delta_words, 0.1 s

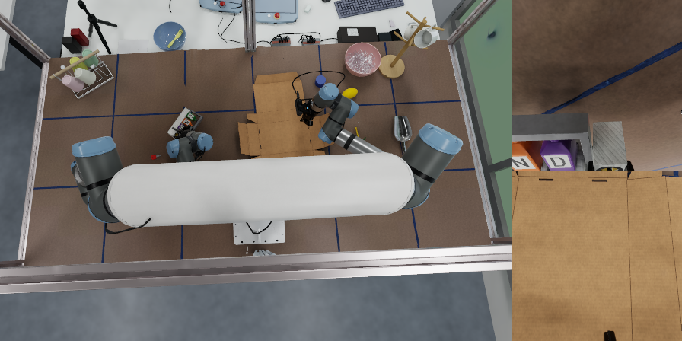R 239 1547 651, -26 97 -3, -11 0 99, 0. L -419 1523 560, -61 70 37, -54 -2 -84, 30. Camera 1628, -1 97 23, 100 1 0

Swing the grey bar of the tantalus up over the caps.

R right 1 down 1 tipaway 0 L left 19 down 43 near 1 cw 1 tipleft 2 close 30
